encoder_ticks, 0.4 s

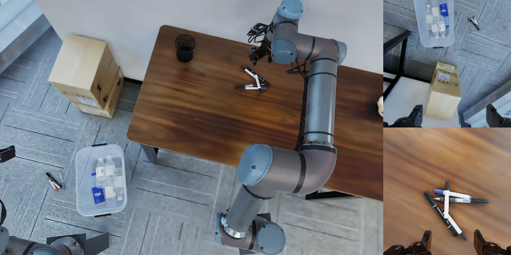R joints 74 -63 61 -87 -90 -21, 691 -475 875, 0 0 -100, -9 100 0, 62. L joints 72 -127 113 -103 -82 -15, 374 467 996, 48 -1 -88, 1 100 0, 87. Camera 138 -74 1854, 28 -8 -96, -10 -99 5
2885,1330,2742,1057,1025,1807,62,2865,607,3329,876,1118,1879,87

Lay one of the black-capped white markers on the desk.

2859,1272,2980,877,1025,1795,22,2865,607,3329,876,1118,1879,87
